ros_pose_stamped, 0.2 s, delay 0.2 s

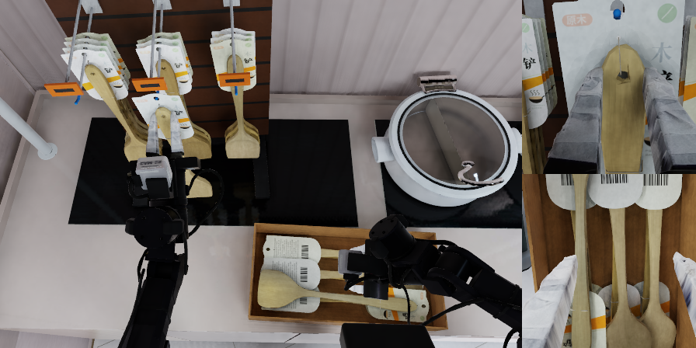R 241 -20 211, 14 47 -87, 99 -8 12, 66. L 417 333 492, 92 10 38, 11 -99 -1, 26. Camera 72 161 1042, 42 2 -91, 3 -100 0
right_pose: {position: {x: 0.2406, y: -0.0204, z: 0.2112}, orientation: {x: -0.702, y: -0.665, z: -0.221, w: 0.126}}
right_gripper: {position: 0.0656}
left_pose: {position: {x: 0.4170, y: 0.3328, z: 0.4916}, orientation: {x: -0.558, y: -0.025, z: -0.828, w: 0.051}}
left_gripper: {position: 0.0257}

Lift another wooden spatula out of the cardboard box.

right_pose: {position: {x: 0.2040, y: 0.0034, z: 0.1133}, orientation: {x: -0.713, y: -0.678, z: -0.179, w: 0.006}}
right_gripper: {position: 0.0400}
left_pose: {position: {x: 0.4248, y: 0.3338, z: 0.4872}, orientation: {x: -0.559, y: -0.027, z: -0.828, w: 0.049}}
left_gripper: {position: 0.0000}
